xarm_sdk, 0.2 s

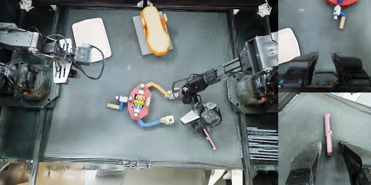R -184 -260 16, -72 -42 -56, -50 87 0, 31. L 2 240 199, 0 -32 -95, -100 0 0, 25. Camera -284 22 937, 28 0 -96, 2 -100 1
right.set_servo_cartesian([-183.8, -259.6, 16.4, -179.8, -56.2, -150.0])
right.set_gripper_position(383)
left.set_servo_cartesian([2.5, 240.3, 199.1, 179.8, -18.5, -90.0])
left.set_gripper_position(301)

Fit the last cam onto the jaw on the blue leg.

right.set_servo_cartesian([-182.7, -259.9, 14.3, -179.3, -56.2, -150.5])
right.set_gripper_position(334)
left.set_servo_cartesian([2.4, 240.2, 199.2, 179.8, -18.5, -90.0])
left.set_gripper_position(307)
